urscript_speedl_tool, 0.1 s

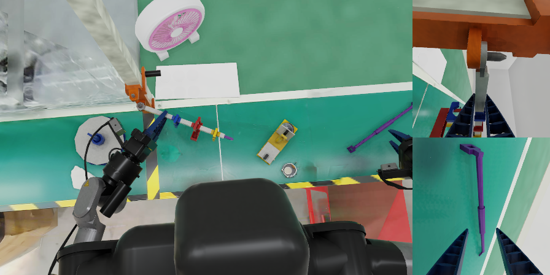R 591 1086 185, -20 70 69, -36 -70 61, 44. L -117 965 227, 57 1 82, -7 -100 6, 14. Camera 1147, 0 99 17, 100 0 0

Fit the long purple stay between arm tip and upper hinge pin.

speedl(in_tool([0.000, 0.001, 0.051, 0.00, 0.05, -0.06]), a=5) # right
rq_move(181) # right
speedl(in_tool([0.000, 0.000, 0.000, 0.00, 0.00, 0.00]), a=5) # left
rq_move(255) # left
